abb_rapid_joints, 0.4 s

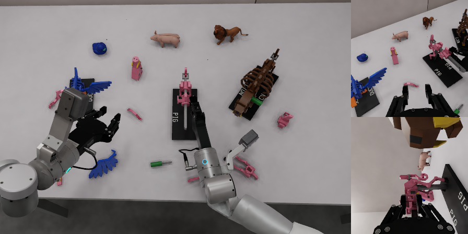R joints 22 24 -61 -90 128 -39 12, 535 -56 93, 98 18 1, 1 0 -100, 18. L joints -14 76 31 -127 -80 23 20, 463 145 185, 75 -44 -49, -50 -87 1, 32. Camera 156 -5 848, 41 0 -91, -3 -100 -1
T_ROB_R: MoveAbsJ [21.9,23.5,-60.5,-90.3,127.9,-39.5,11.7], vmax, fine, tool0;
T_ROB_R: g_MoveTo 18.4;
T_ROB_L: MoveAbsJ [-13.9,75.8,30.8,-127.3,-79.6,22.8,20.2], vmax, fine, tool0;
T_ROB_L: g_MoveTo 31.6;

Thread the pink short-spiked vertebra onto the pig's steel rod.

T_ROB_R: MoveAbsJ [22.0,21.7,-58.0,-87.7,126.6,-37.0,10.7], vmax, fine, tool0;
T_ROB_R: g_MoveTo 0.0;
T_ROB_L: g_MoveTo 31.9;
